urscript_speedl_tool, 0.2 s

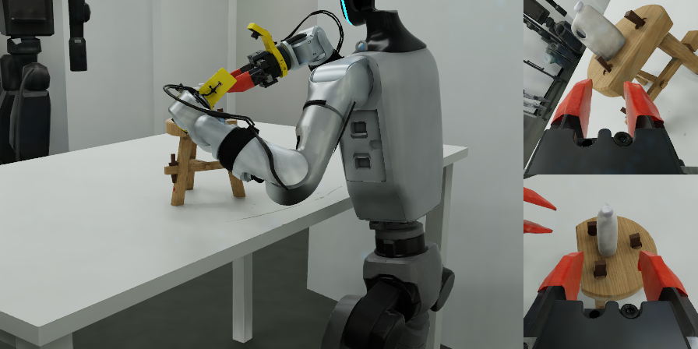R -63 138 1332, -86 42 -29, -32 0 95, 47. L -118 176 1218, -7 18 98, 72 69 -7, 26. Camera 352, 0 23 97, 100 -1 0

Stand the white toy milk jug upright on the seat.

speedl(in_tool([0.001, -0.003, -0.011, 0.00, 0.00, 0.00]), a=5) # right
rq_move(114) # right
speedl(in_tool([0.000, 0.000, 0.000, 0.00, 0.00, 0.00]), a=5) # left
rq_move(182) # left
